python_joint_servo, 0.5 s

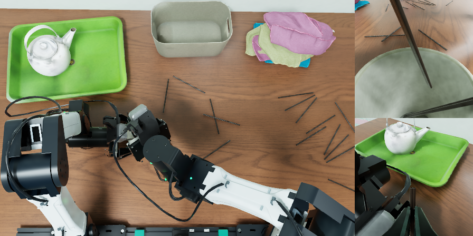R joints 61 94 49 23 20 9, 284 127 185, 73 58 -34, 61 -79 -3, 3. L joints 6 114 48 -37 76 103, 274 118 63, 6 -97 -23, -100 -6 0, 67. Camera 44 39 904, 33 -3 -94, -1 -100 3
right.servo_j([1.061, 1.636, 0.855, 0.407, 0.352, 0.164])
right.gripper.move(0.003)
left.servo_j([0.099, 1.998, 0.839, -0.642, 1.335, 1.799])
left.gripper.move(0.067)

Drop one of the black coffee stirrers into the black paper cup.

right.servo_j([1.059, 1.726, 0.710, 0.640, 0.362, 0.141])
right.gripper.move(0.018)
left.gripper.move(0.065)
